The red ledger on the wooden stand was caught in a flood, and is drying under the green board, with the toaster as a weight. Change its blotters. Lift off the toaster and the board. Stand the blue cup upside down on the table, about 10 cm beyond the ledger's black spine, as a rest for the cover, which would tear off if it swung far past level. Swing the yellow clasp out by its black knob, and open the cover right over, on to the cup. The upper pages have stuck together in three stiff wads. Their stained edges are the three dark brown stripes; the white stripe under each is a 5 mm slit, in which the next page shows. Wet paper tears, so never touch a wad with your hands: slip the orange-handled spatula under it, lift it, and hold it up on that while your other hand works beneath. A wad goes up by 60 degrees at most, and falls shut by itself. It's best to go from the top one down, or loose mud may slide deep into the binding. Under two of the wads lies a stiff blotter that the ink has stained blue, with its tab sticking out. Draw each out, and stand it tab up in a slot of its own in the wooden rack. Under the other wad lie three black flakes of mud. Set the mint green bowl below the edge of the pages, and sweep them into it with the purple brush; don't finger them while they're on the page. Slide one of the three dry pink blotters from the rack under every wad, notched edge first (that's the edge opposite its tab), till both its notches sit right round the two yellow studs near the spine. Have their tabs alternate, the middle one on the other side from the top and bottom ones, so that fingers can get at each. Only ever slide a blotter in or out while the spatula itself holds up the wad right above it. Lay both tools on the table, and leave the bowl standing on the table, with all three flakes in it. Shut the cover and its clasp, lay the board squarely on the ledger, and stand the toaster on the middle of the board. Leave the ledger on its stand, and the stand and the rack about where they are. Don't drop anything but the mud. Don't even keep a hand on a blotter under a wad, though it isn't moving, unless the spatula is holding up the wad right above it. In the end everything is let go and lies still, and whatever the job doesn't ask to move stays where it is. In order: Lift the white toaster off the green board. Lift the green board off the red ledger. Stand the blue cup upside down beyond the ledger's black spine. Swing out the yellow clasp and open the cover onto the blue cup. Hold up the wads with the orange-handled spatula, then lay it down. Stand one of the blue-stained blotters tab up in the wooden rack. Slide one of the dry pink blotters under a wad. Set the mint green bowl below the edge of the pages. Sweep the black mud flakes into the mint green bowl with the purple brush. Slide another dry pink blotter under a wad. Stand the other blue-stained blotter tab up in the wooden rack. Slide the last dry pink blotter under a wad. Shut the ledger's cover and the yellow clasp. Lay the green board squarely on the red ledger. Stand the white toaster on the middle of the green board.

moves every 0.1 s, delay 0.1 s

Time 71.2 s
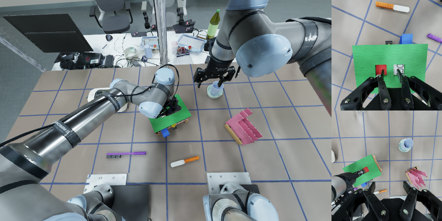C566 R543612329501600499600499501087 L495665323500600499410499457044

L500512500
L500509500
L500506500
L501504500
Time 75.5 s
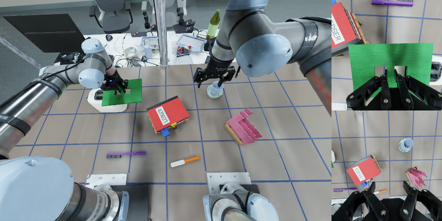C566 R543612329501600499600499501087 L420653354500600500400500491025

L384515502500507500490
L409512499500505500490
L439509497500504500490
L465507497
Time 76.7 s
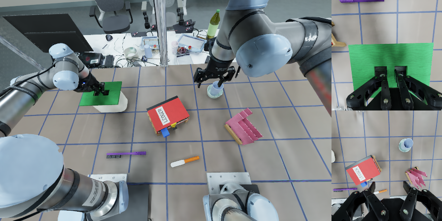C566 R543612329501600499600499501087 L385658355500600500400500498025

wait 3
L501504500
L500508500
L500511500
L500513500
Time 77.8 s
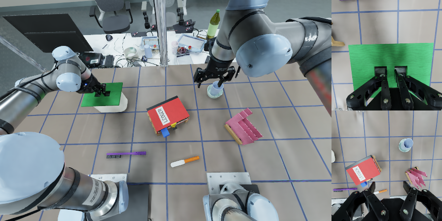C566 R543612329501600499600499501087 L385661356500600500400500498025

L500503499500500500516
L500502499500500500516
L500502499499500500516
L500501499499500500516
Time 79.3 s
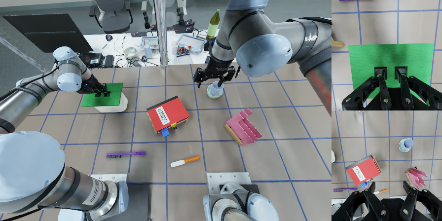C566 R543612329501600499600499501087 L385660355500600499400500498040

L500462500501500500540
L500476500500500500533
L500487500500500500517
L500494500500500500508
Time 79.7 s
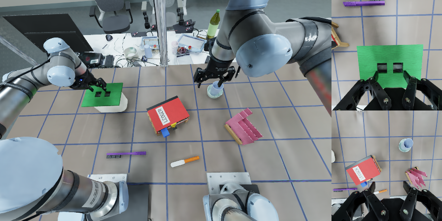C566 R543612329501600499600499501087 L385651355500600500400500498080

L500499500500500500508
L500503500
L500504500
L500505500
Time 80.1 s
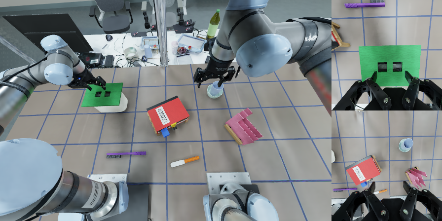C566 R543612329501600499600499501087 L385649355500600500400500498088

L500505500
L500505500
L500503500
L500502500
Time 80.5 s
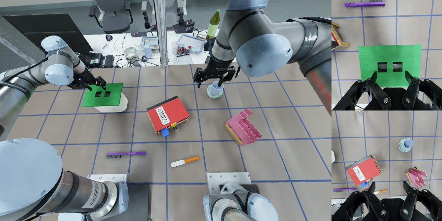C566 R543612329501600499600499501087 L385650355500600500400500498088

hold
hold
R501502502500501500500
R504506508500506500500
R508513518500512500500
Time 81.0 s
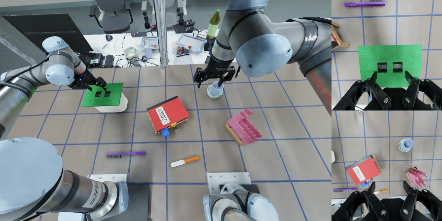C566 R543612329501600499600499501087 L385650355500600500400500498088

R514522530500520500500
R520531541500528500500
R527540552500535500500
R534549559501542500500
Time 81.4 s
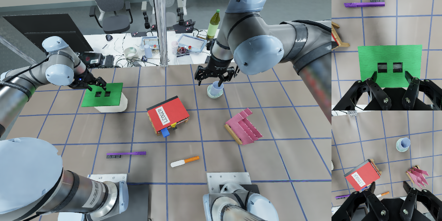C566 R546616335501600499599499487087 L385650355500600500400500498088

R540557565501547500500
R546564568501552500500
R552570568501555500500
R556574567500557500500
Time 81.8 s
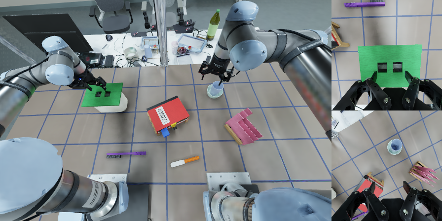C566 R555629350500600499587499451087 L385650355500600500400500498088

R559577563500557500500
R560578559500556500500
R559577553501554500500
R557573546501550500500
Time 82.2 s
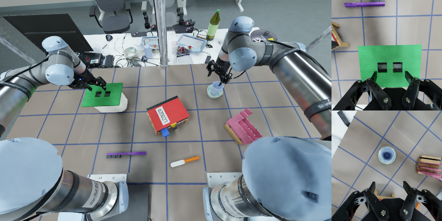C566 R570650367500600499550499414087 L385650355500600500400500498088

R553567539501546500500
R547559531501540500500
R539549524500532500500
R528536517500524500500
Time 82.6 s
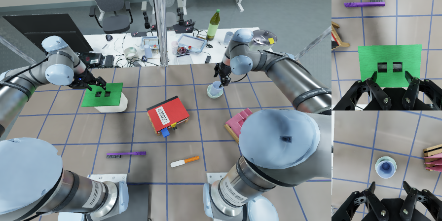C566 R581664375500600500519500402087 L385650356500600500400500498088

R518523511500515500500
R511514506500509500500
R506507504500505500500
R503504502
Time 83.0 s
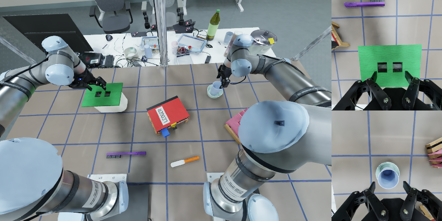C566 R586671378500600500504500400087 L385650356500600500400500498088

R502502501
hold
R501504501
R501507501
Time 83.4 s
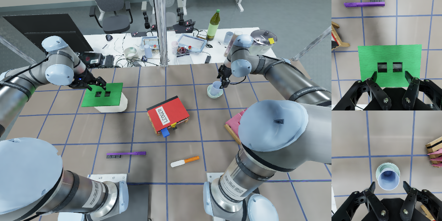C566 R587671378500600500502500400087 L385650356500600500400500498088

R501510501
R501511500
R500512499
R500511499
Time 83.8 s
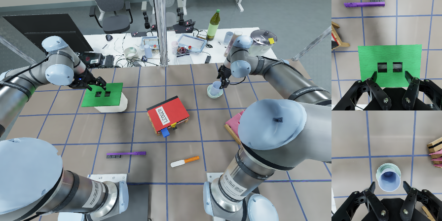C566 R587673379500600500502500400087 L385650355500600500400500498088

R500511499
R500510498
R500509498
R499509498
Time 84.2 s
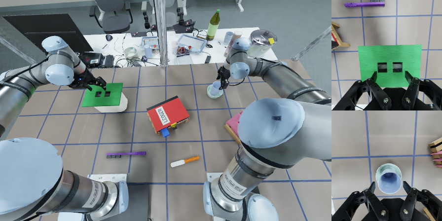C566 R588675379500600500502500400087 L385650355500600500400500498088

R499508499
R499507499
R499507499
R499506499
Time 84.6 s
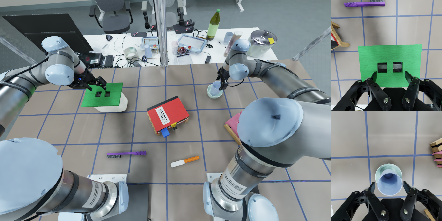C566 R588677379500600500502500400087 L385650355500600500400500498088

R499506499
R499505499
R499505499
R499505498
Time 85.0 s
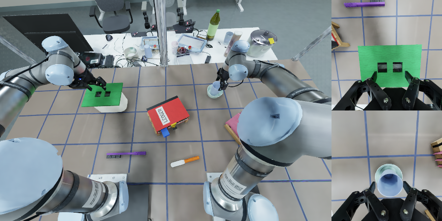C566 R588678379500600500502500400087 L385650355500600500400500498088

R499505498
R499505498
R499505499
R499505499
